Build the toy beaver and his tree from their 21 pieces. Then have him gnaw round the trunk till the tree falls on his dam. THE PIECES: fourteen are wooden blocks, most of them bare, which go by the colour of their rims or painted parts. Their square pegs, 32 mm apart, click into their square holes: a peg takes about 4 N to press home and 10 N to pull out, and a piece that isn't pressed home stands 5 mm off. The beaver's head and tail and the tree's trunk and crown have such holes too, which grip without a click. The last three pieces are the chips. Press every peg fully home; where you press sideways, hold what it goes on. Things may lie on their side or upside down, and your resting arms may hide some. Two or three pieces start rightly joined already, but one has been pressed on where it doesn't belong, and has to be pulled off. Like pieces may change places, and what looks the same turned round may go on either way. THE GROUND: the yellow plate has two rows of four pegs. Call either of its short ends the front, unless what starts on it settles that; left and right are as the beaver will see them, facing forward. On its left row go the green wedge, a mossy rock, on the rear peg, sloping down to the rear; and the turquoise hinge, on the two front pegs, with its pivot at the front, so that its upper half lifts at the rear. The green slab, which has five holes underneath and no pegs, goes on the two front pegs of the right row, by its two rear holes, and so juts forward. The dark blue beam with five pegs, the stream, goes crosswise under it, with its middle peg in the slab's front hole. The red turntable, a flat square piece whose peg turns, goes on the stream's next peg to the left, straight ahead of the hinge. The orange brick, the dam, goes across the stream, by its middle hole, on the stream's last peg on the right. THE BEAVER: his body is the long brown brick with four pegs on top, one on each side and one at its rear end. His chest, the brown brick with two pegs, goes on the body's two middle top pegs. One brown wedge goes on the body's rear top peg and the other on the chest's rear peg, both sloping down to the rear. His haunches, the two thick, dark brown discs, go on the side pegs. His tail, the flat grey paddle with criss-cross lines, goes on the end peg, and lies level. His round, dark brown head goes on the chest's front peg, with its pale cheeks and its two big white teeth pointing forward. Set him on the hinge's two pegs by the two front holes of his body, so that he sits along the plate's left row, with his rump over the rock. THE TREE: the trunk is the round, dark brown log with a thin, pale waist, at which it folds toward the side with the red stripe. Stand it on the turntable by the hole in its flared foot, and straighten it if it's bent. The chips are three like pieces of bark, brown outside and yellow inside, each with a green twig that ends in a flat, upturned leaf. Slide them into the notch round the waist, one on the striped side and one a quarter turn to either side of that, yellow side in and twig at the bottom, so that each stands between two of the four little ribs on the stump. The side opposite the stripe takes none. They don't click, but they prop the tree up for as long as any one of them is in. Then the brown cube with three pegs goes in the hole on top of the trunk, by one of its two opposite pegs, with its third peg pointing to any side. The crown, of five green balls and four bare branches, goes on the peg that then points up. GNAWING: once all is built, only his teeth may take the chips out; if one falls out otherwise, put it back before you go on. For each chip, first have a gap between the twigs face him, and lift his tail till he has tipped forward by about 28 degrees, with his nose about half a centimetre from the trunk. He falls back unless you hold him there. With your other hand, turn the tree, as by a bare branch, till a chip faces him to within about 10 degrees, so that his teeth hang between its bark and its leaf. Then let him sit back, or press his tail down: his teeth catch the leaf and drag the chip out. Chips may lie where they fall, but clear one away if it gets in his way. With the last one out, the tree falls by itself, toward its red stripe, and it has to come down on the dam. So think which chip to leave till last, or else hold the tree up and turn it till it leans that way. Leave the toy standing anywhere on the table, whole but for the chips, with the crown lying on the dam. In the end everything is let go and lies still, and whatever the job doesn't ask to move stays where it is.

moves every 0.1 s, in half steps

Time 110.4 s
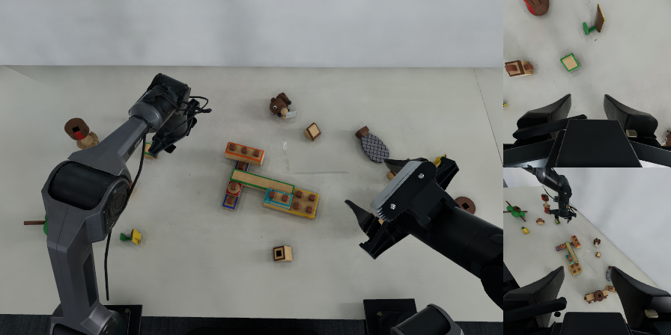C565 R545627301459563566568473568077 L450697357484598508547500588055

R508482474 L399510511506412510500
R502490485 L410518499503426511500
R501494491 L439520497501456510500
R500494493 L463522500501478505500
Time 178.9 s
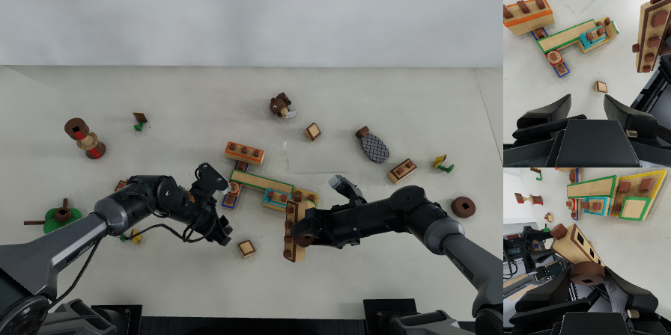C565 R525684295427568497568572486051 L483690302540592504565475429055

R476492537439584534490 L596464461419490433500
R485498538438578531490 L608444484433490424500
R494504531447566525490 L606456496455494437500
R499508525453556521490 L599478497474496453500
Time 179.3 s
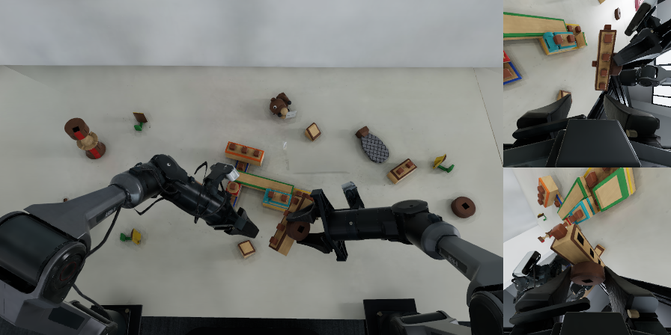C565 R522685299418557510537565433051 L500686298571566475552427456055

R502512517466540515490 L575496495490498473500
R503512511475528511490 L554504490497502485500
R501504510487516506490 L533502496501502491500
R501498510495510504490 L518498501501502494500
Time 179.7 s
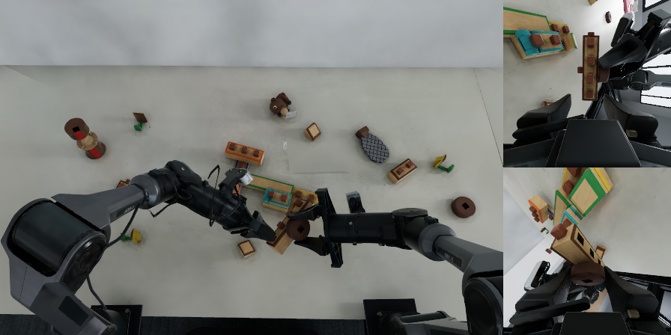C565 R522688300418555514524556421051 L507688297575560473547422458055

R501494510501506503490 L510494503
R499494509 L509492505
R500494507 L509492505
R499492506 L509492505
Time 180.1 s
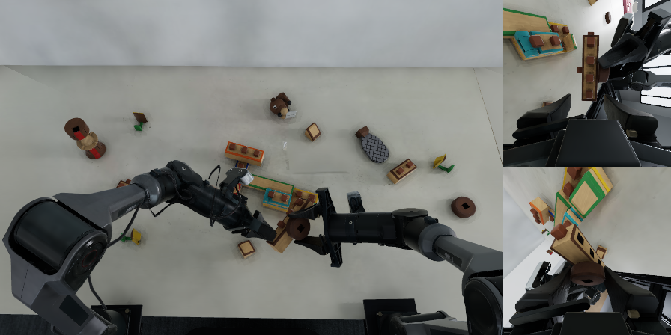C565 R522688300418555515523555420051 L508688297576560474547422458055

R500494504 L506494501
R500494504 L505494499
R499496502 L504496498
R500496500 L502496497
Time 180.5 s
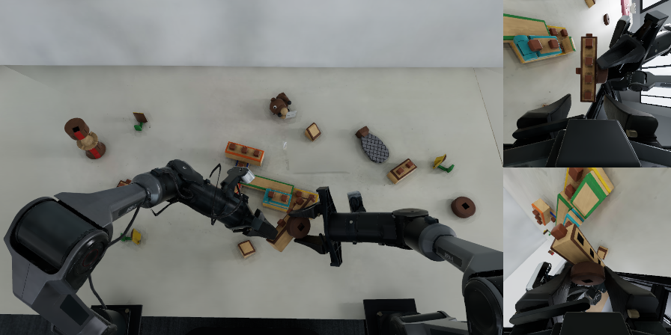C565 R522688301418555516521555420051 L509687297576559474546422458055

R500496500
hold
R498496499
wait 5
L509506496
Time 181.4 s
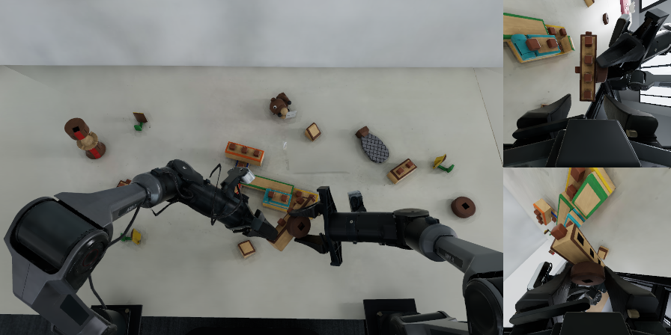C565 R523687301418554516521556420051 L509687297577558473545421458055

L517512494501500498500
L527520493
L531528495
L528528495
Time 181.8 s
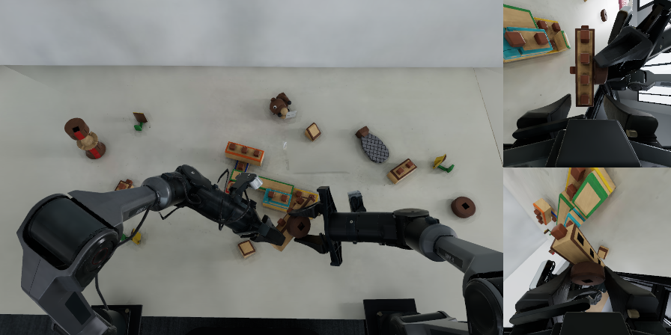C565 R523687301418554516521556420051 L513689295577557472543420458055

L526526499
L520522502
L516518505
L509512505
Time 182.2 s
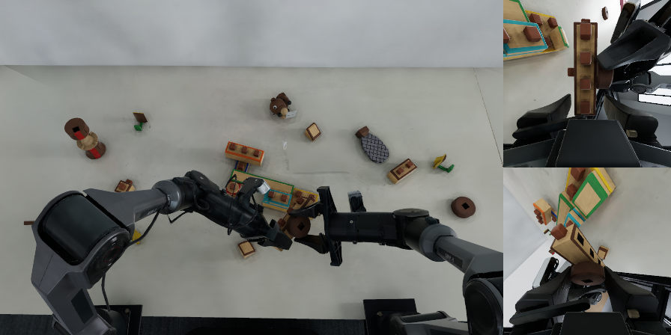C565 R523687301418554516521556420051 L517692293577557472543420458055

L503508506
L500506507
L500506507
L498506508
L499506506
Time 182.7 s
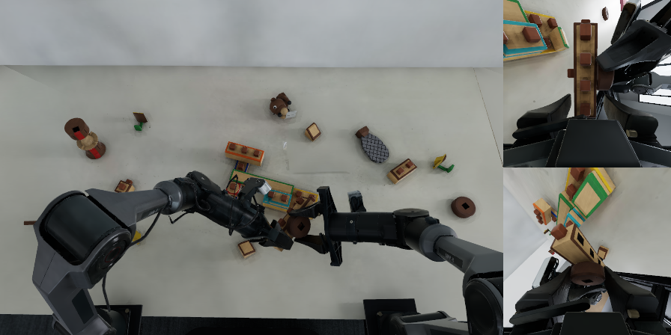C565 R523687301418554516521556420051 L517692294577557472544421458055

L499506506
L500504504
hold
hold
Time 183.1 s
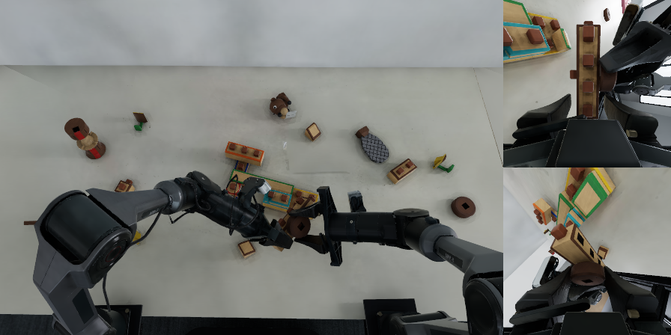C565 R523687301418554516521556420051 L517693294577558473544421457055

L500500500500500500460
L500500500500500500460
L500500500500500500460
L500498500500500500470
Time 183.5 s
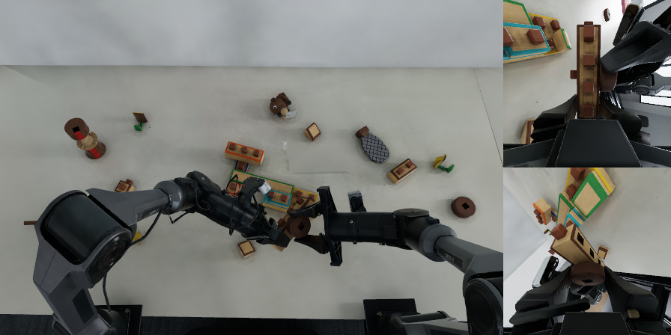C565 R523687301418554516521556420051 L517693294577558473545421457031

L500498500500500500470
L500500500500500500470
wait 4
R500500500500500500526
R500500500500500500526
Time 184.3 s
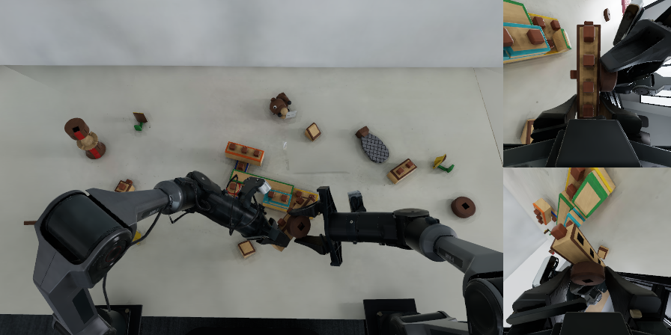C565 R522687301417554516521556420064 L517693294577558473545421457031

R500500500500500500521
hold
hold
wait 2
R514492499
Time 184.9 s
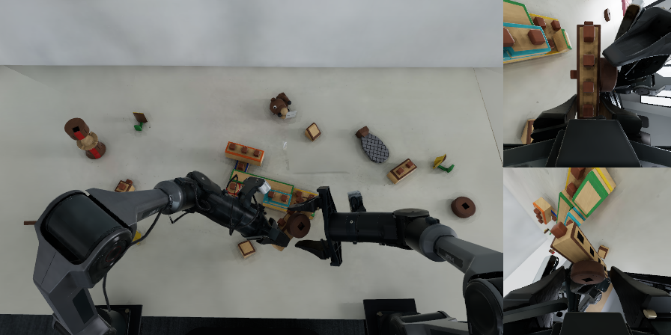C565 R523687301417554516521556420076 L517693294577558474545421457031

R527482497
R558474496503498495500
R581470496503496490500
R617488521508486470500
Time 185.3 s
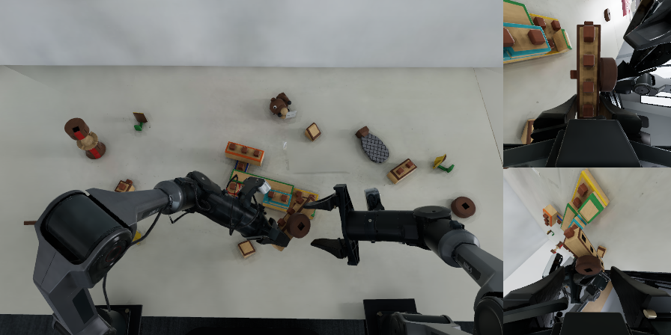C565 R530683301418555517522557421076 L517693294577558474545421457031

R644510542513476454500
R665526558514474443500
R672536558511476441500
R676540551506476441500
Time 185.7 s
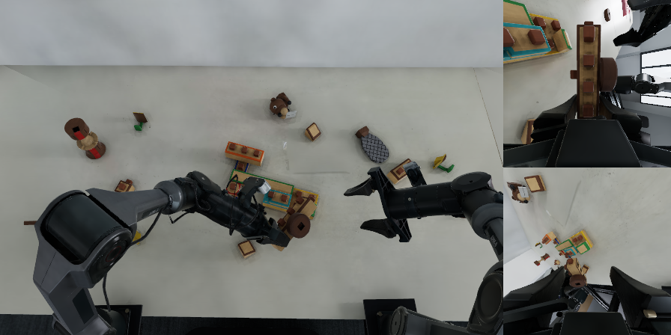C565 R558685311438577513550552431076 L517693294577558474545421457031

R679538545505476443500
R681536538501478445500
R684534532499480446500
R687532527498482448500
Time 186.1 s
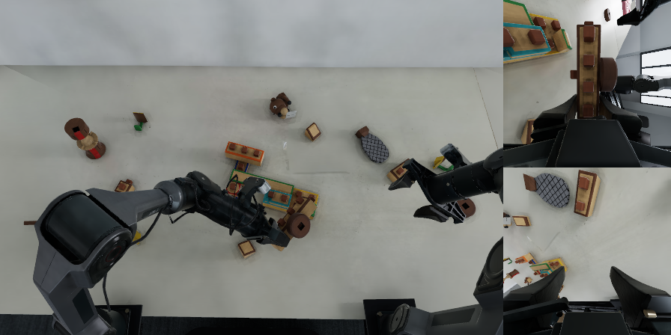C565 R587690318463592508572534439076 L517693294577558474545421457031

R692532523498482448500
R688532518497484450500
R683530515496484451500
R657534512494486458500
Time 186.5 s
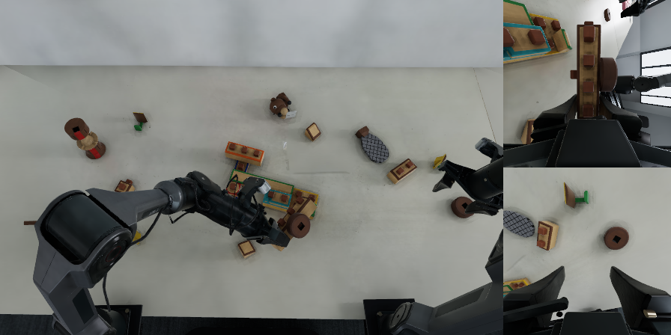C565 R616694320487599502583513445076 L517693294577558474545421457031

R633538510495488465500
R584544507499492478500
R549546507501496487500
R526532508501498494500
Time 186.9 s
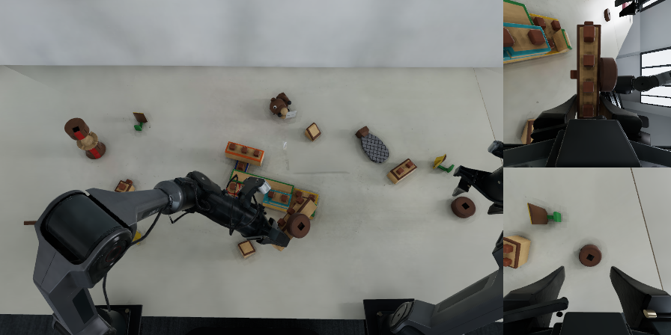C565 R628700321498600500586502449076 L517693294577558474545421457031

R513522505
R509514501
R510512503
R510512503
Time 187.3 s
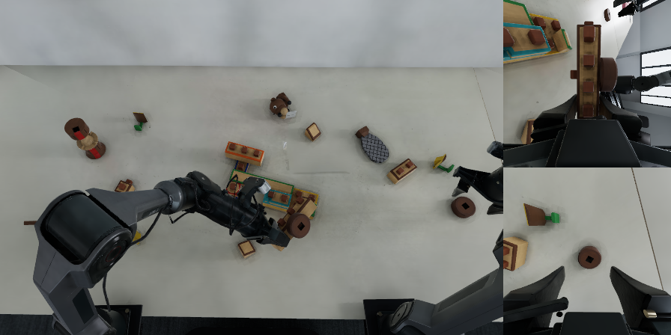C565 R628701321498600500586502449076 L517693294577558474545421457031

R510510503
R508508502
R505504499
R503502499
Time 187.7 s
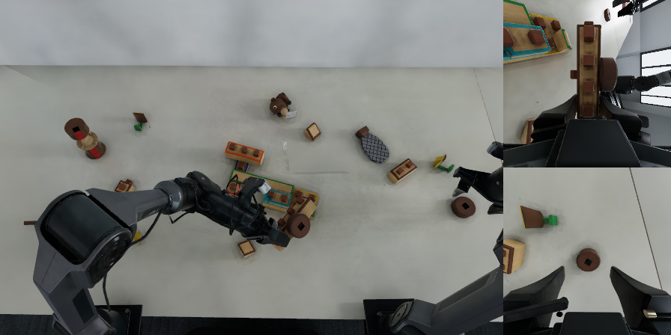C565 R629702321499600500586501449076 L517693294577558474545421457031

hold
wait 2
R499514497
R499524497500498500500
R499536497
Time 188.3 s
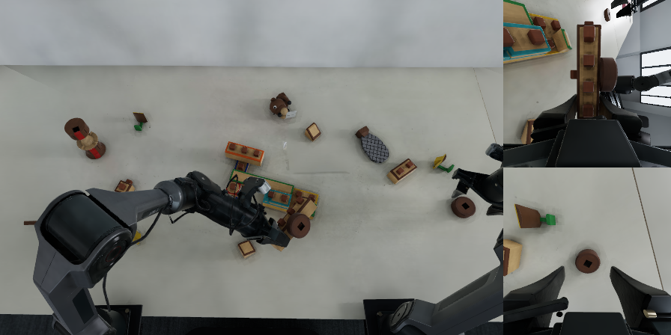C565 R630703321499600500586501449076 L517693294577558474545421457031

R500540500
R500538500
R499536502
R499528502
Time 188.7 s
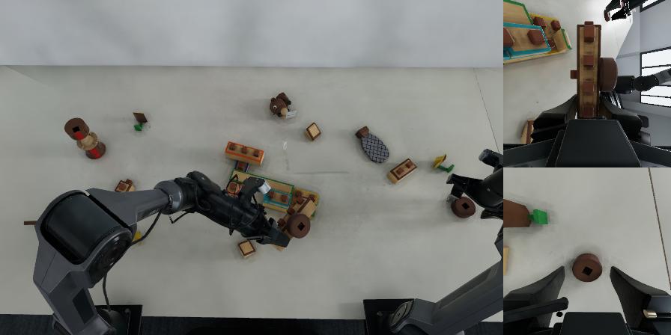C565 R630710321499600500587501450076 L517693294577558474545421457031

R499522502
R497512501
R497506501
hold
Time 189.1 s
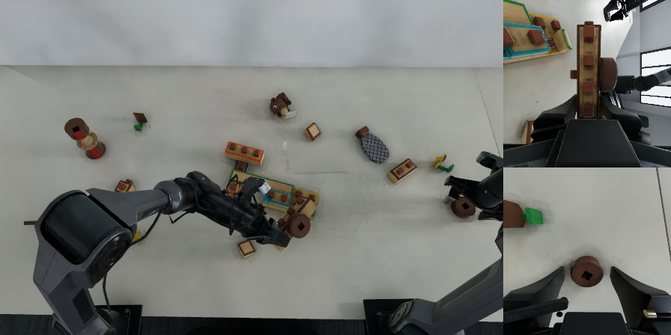C565 R630713321499600500587501450076 L517693294577558474545421457031

hold
hold
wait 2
R497500501500500500460
R497500501500500500460
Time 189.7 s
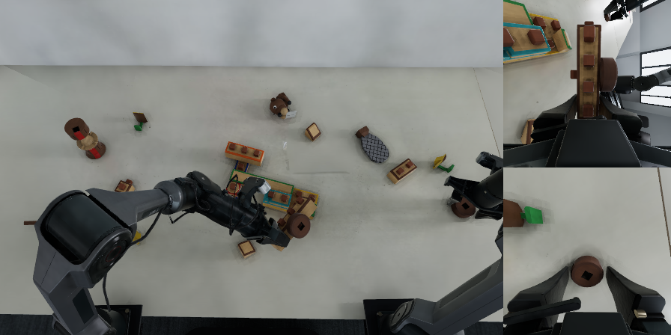C565 R630713321499600500587501450056 L517693294577558474545421457031

R499500502500500500460
R499498502500500500460
R499498502500500500460
R499498502500500500460
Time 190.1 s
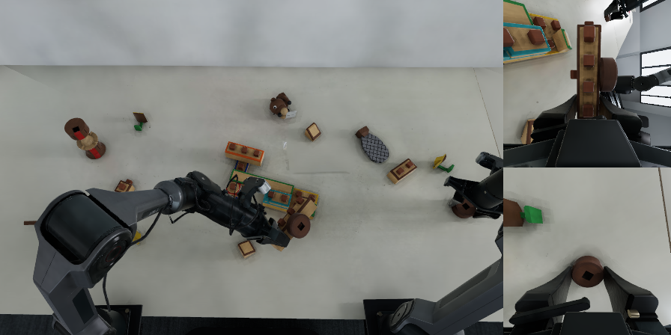C565 R630713321499600500587501450051 L517693294577558474545421457031

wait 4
R500480500 L491500488507508504490
R500462500 L482500476515516506490
R469440517502488504490 L458500457531532513490
R441424535508476507490 L438500443545544519490
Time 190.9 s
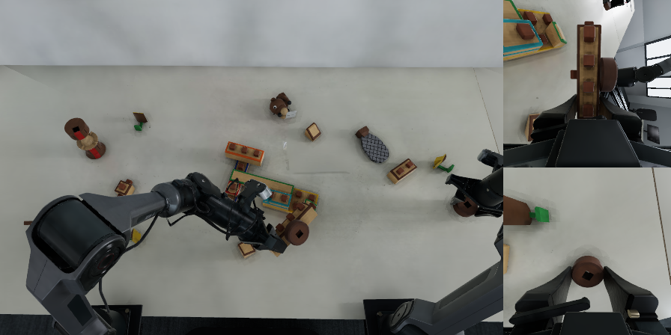C565 R628708321498600500588502452051 L514692290572563471542427446031

R393428554511458513490 L413504438561556526490
R359438564513448517490 L396508440572564528490
R336446560516440521490 L386510457581568528490
R328450554517438523490 L386508474585570526490
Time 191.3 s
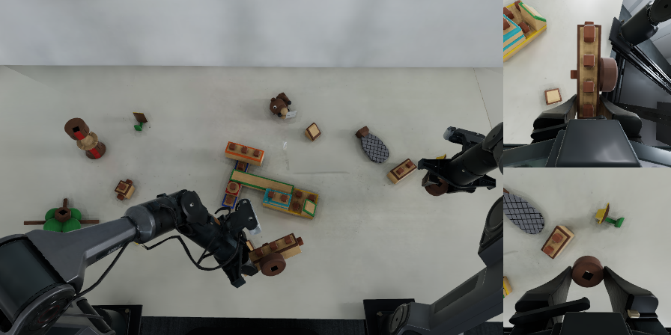C565 R605699332488599505597513479051 L498691280552582475522460411031

R324452537517436523490 L392504495588570523490
R321456522516436525490 L397500510589570521490
R319456506516436525490 L407490525591568518490
R317458494515436527490 L416484534592568516490
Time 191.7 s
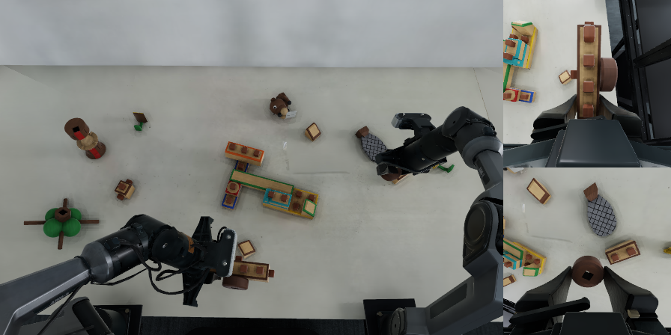C565 R576693337473596508595526516051 L481690279536593499483505402031

R317456478515436527490 L429474542592566512490
R318456467515436527490 L439468546593566510490
R323454451515436530490 L454460543590564508490
R326454441514436531490 L468456539586562508490
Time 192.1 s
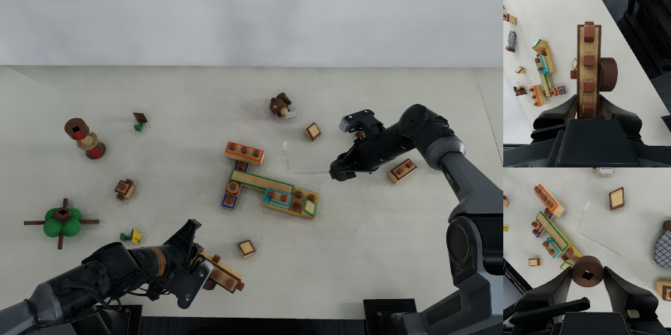C565 R547687333457590503578536551051 L471685285535589530447546428031

R332452427514436531490 L482458531573552505490
R336450417514436531490 L490460525564546502490
R344450403513438533490 L499470518547534499490
R349450394513438533490 L504476514536526498490
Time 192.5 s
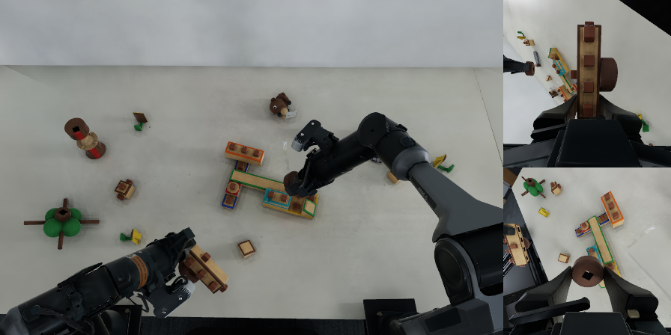C565 R520680320443582492549542576051 L467681288541578547431560460031

R358448381512440535490 L507484508521514496490
R365448374511440537490 L508488507513508494490
R380452368510444536490 L509492505508504493490
R390454367508448535490 L510492503506502494490
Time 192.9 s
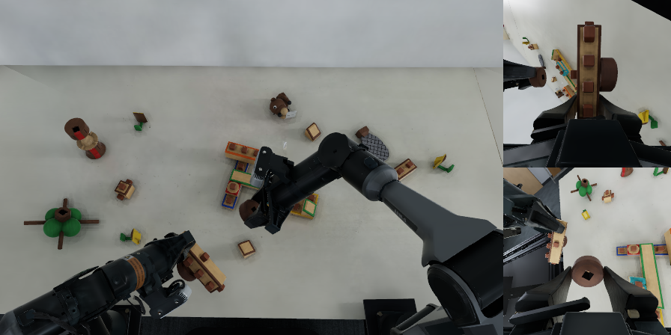C565 R497674301434572476514542589051 L467680289543576549429562466031

R408472387506460526490 L508494502504500493490
R420490410504472521490 L508494502504500493490
R442504444503488511490 L508494502504502493490
R457516466501496505490 L506496501
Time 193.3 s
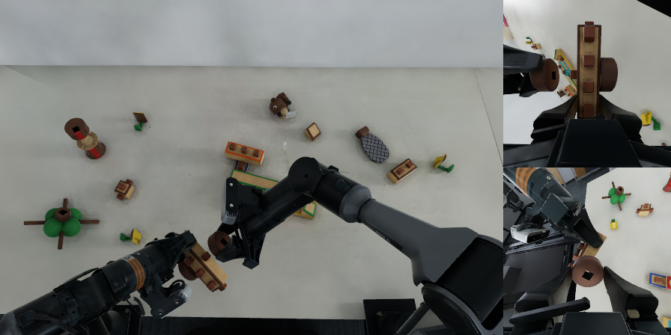C565 R485672286432565467495541591051 L468679289545574550430564468031

R476516486
R490510494
R497504498
hold
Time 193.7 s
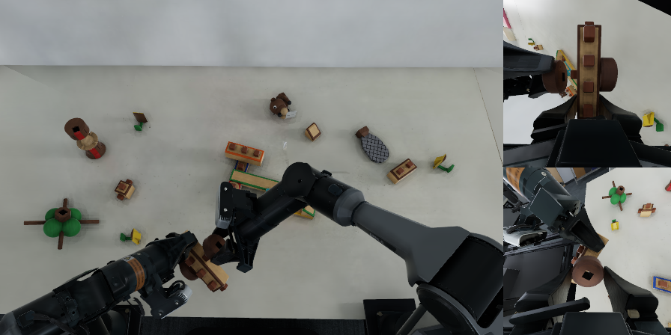C565 R483673285432565467495541591051 L469679289546573550430565469031

hold
R497504494501500503490
R493506492502502504490
R494506490
